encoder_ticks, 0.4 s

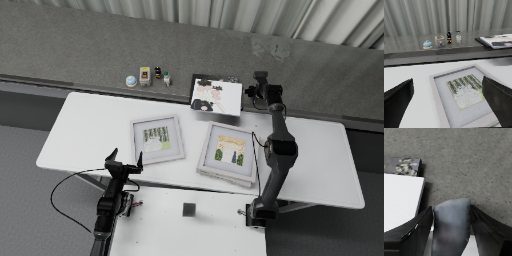R joints 3 120 -110 -1 42 -3, 565 -289 170, 65 0 -76, 4 -100 3, 46. L joints 0 -1 3 -7 13 5, 183 277 167, 99 -5 -15, -7 -100 -7, 100. Camera -110 6 1001, 46 1 -89, 7 -100 2
2078,3419,798,2034,2522,2017,46,2049,2040,2085,1973,2197,2101,100

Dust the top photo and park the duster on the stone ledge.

2037,3523,667,2044,2520,2032,0,2049,2040,2085,1973,2197,2101,100
